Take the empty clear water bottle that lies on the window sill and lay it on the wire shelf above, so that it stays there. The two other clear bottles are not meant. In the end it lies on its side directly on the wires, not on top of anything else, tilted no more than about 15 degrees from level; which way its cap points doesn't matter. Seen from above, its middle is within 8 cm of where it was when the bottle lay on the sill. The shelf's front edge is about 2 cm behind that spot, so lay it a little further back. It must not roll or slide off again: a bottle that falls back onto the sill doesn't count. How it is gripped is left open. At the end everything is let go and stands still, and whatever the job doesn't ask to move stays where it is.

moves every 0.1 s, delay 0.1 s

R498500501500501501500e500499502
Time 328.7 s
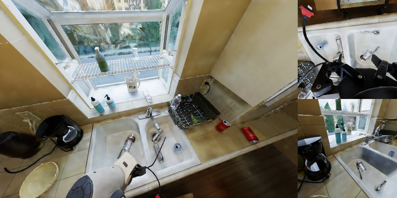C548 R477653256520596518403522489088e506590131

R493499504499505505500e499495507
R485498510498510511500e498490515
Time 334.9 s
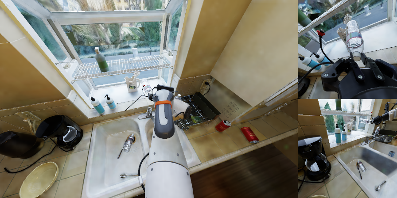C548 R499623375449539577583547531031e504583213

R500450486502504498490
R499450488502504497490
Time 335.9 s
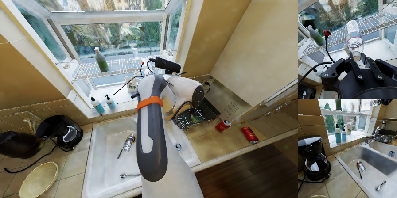C548 R498579368460537584588540524031e505578201

R500498499
hold
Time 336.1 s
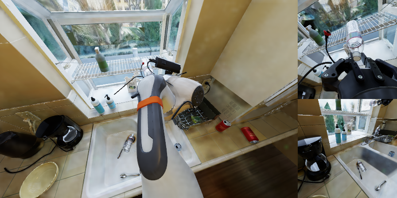C548 R499579369460537584588540524031e505578201

hold
hold
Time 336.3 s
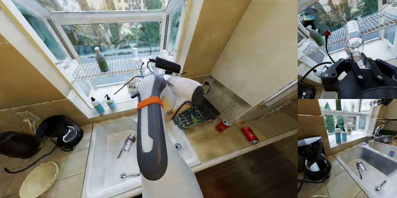C548 R499579368460537584588540525031e505578201

hold
hold
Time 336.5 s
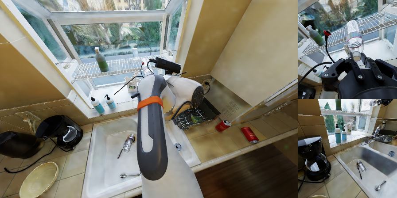C548 R499579368460536584588540525031e505578201

R496500514
R492500529
R490500538
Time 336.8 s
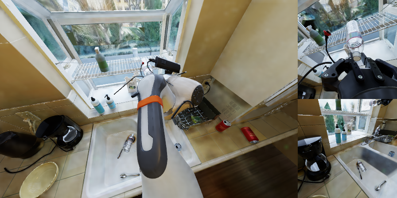C548 R498579371460536584588540525031e504579204

R491501538
R493499534
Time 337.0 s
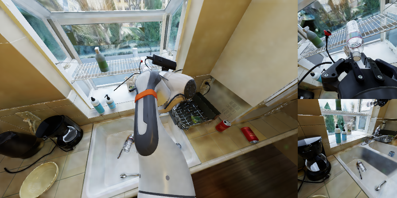C548 R495580379460537584588540525031e503582212

R493500534
R493504537
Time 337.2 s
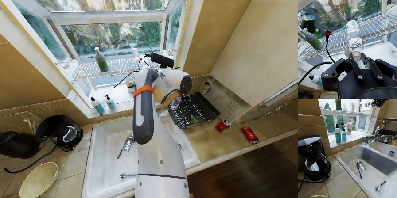C548 R494580385460536584588540525031e502586219

R492506537
R492505535
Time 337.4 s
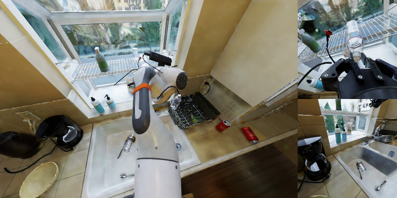C548 R492581391460536584588540525031e501589225

R494508530
R495509525
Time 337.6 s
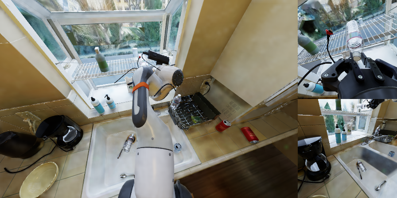C548 R490583400460536584588540525030e501597234

R497509519
R498506515
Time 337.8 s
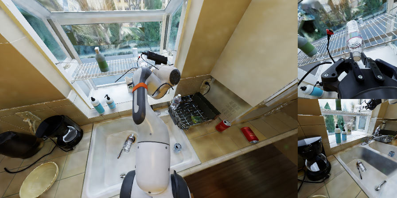C548 R489585404460536584588540525030e501603240

R499503510
R500505507
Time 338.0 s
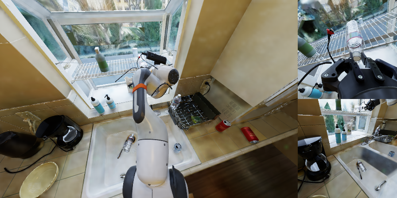C548 R488587407459536584588540525030e501607244

R501507505
R500507504
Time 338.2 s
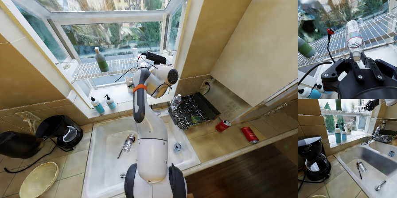C548 R488588408459537584588540525030e501609245

R500506504
R500506504
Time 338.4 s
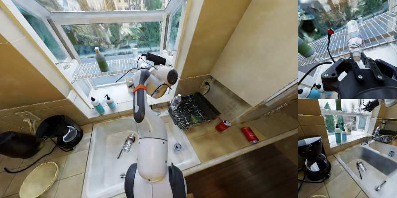C548 R488589409460537584588540525030e501610246

R500507505
R500506504
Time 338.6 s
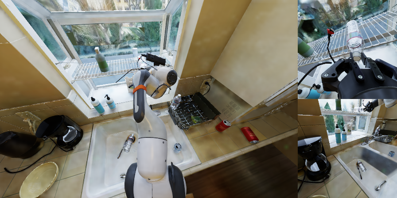C548 R488590409460537584588540525030e501610246

R500502503
R501500501
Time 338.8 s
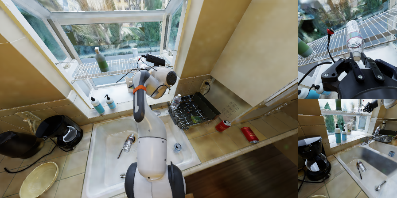C548 R488591410460537584588540525030e501611246

hold
hold
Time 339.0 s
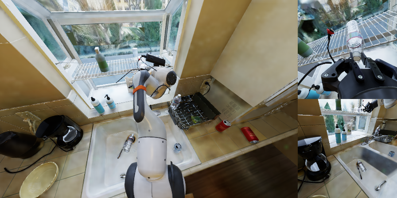C548 R488591410460537584588540525030e501611246

hold
R501501501500500500540
R500501500500500500540
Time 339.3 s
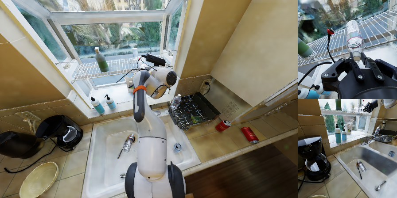C548 R488591410460537584588540525030e501611246

R500500500500500500540
R500500499500500500540
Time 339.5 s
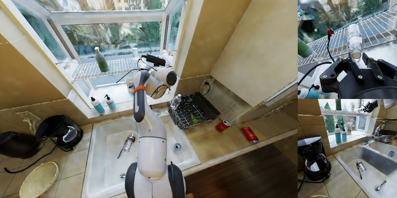C548 R488591410460537584588540525039e501611246

R502497490500500500540
R504494481500500500531
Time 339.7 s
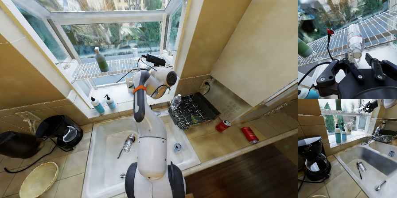C548 R488591410460537584588540525057e501611246

R506487470500500500522
R506484467500500500513
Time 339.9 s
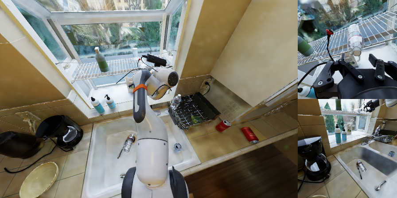C548 R489590407460537584588540525075e501605242

R507480469
R506477472
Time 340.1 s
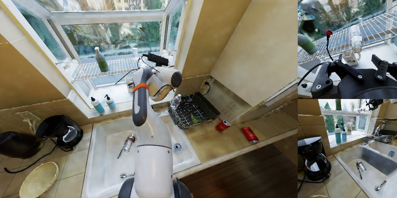C548 R490585398459536584588540525088e501596233

R504487484
R501499495
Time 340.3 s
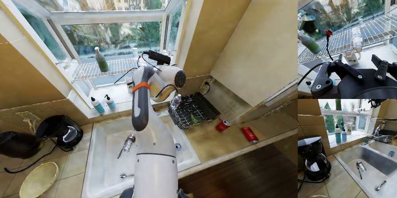C548 R491579393459536584588540526088e501592228

R501506503
R501502503
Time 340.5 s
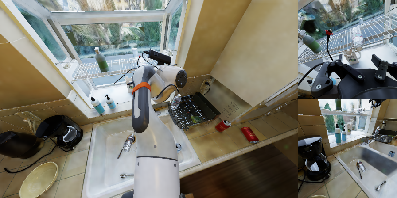C548 R491580392459536584588540525088e501591227

R501498500
hold
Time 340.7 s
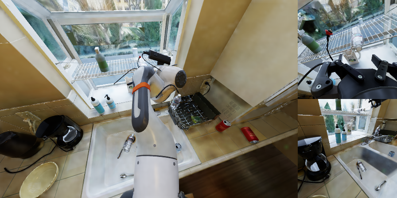C548 R491580393459536584588540525088e501591227

hold
hold
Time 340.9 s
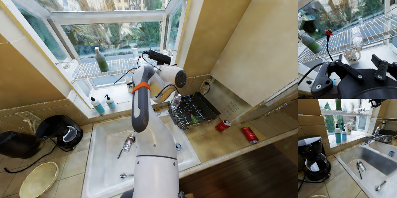C548 R491580393459536584588540525088e501591227

hold
hold
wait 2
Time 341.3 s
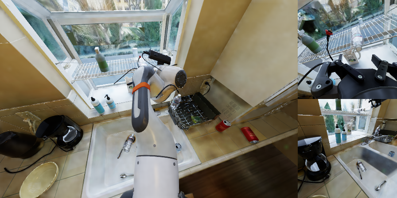C548 R491580393460536584588540525088e501591227

hold
hold
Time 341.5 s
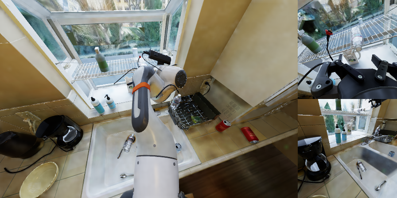C548 R492580393460536584588540525088e501591227

hold
hold
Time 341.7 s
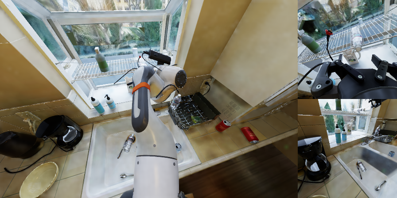C548 R491580393460536584588540525088e501591227

hold
hold
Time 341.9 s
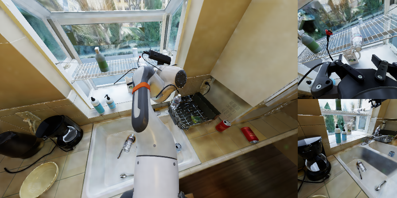C548 R492580393460536584588540525088e501591227

hold
hold
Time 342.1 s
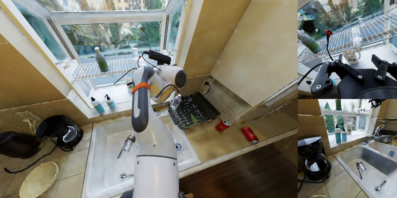C548 R491580393460536584588540525088e501591227

hold
hold
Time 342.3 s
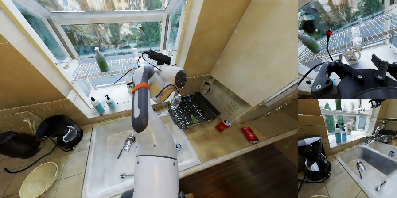C548 R491580393460537584588540525088e501591227

done
